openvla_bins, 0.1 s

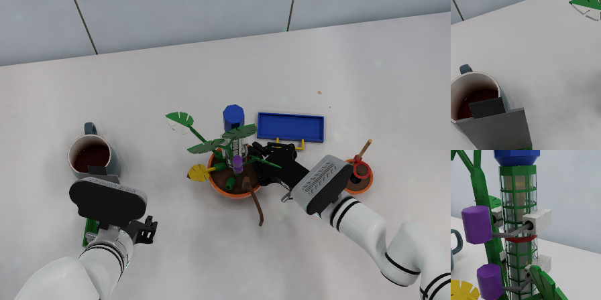R 53 -2 1033, -65 -49 58, 71 -66 24, 5. L -152 113 945, 4 -17 98, 97 25 1, 45. Camera 1030, 0 -35 -94

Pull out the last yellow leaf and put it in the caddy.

128 128 128 128 128 128 0 136 122 127 124 129 136 191
